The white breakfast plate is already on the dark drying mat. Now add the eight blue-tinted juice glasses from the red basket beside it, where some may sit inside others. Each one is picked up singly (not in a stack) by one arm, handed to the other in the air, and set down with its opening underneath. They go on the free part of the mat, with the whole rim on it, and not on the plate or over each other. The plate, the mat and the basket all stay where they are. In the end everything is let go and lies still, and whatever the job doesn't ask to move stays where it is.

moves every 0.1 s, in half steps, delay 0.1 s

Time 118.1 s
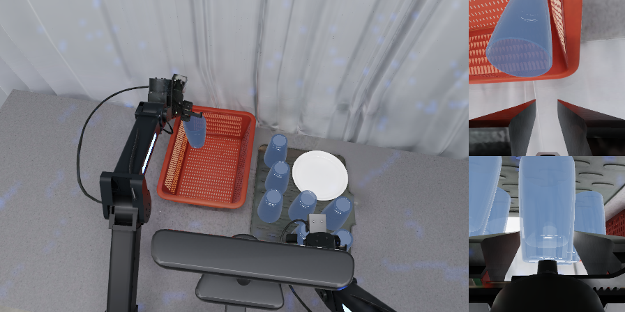C561 R556733321501567574400500502063 L464721419524573564406502533023

R502496504 L499514492
R500498502 L500506498
L502506498
L500504498
hold
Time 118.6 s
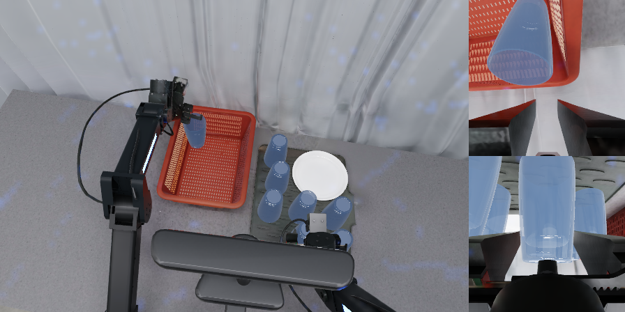C561 R556732321502566575400500502063 L464722419524574562406502533023

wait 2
R500508500 L500518500
R500514500 L500536500
R500514500 L500538502
R500506502 L501520506
R500506502 L501514506
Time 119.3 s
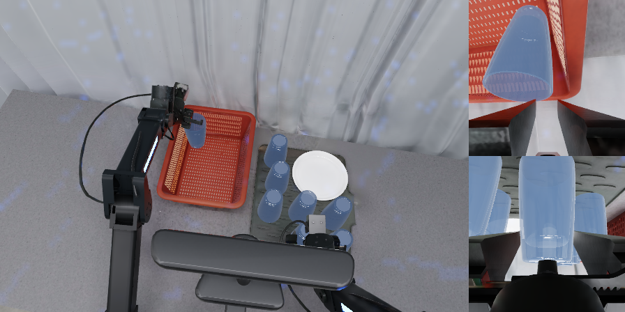C561 R556735321502566575400500502063 L464729418523575562406503533023

R498508502 L500514504
R498508500 L500518502
R498506500 L500518502
R498506500 L500516502
R500506500 L500514502
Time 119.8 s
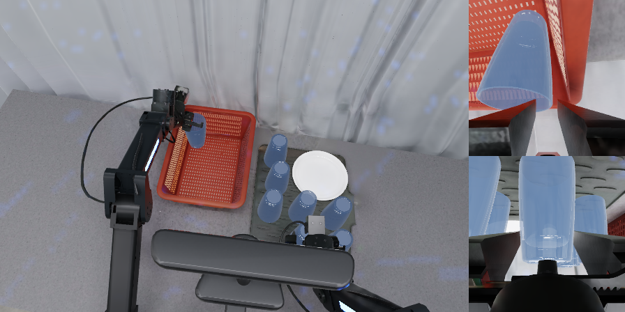C561 R556737321502566575400500502063 L464733418523575562406502533023

R500506502 L500514504
L500510504
L500504502
hold
hold
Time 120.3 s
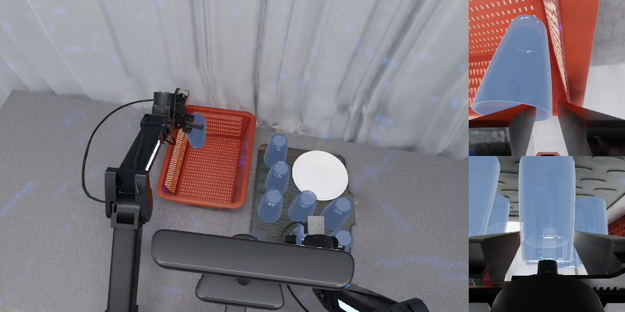C561 R556737322502566575400500502063 L464735418523575562406502533023

hold
R500500498500500500521 L500498502502500500477
R500500498500500500521 L500498502502500500477
R500500500500500500518 L502498500502500500490
L500500500500500498493
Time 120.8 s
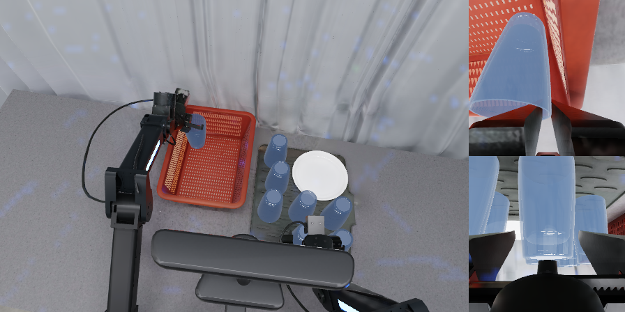C561 R556737322502565576400500502080 L464735418523574563406502533009

R500504496 L500500500500500498493
L502500500500502500493
hold
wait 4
R500484500 L502490500
R500466500 L502480500
